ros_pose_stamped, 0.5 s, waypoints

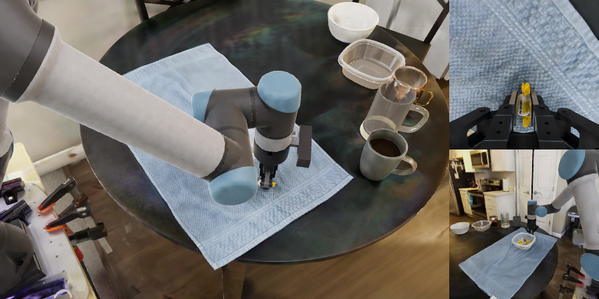R 576 -162 32, 0 0 -100, -70 -71 0, 13. Camera 219 -508 768, 35 51 -79, 82 -57 0
pose: {position: {x: 0.5755, y: -0.1616, z: 0.0316}, orientation: {x: -0.926, y: 0.378, z: 0.000, w: 0.000}}
gripper: {position: 0.0128}

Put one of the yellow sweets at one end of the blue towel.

pose: {position: {x: 0.5740, y: -0.1605, z: 0.0299}, orientation: {x: -0.926, y: 0.379, z: 0.001, w: 0.000}}
gripper: {position: 0.0278}
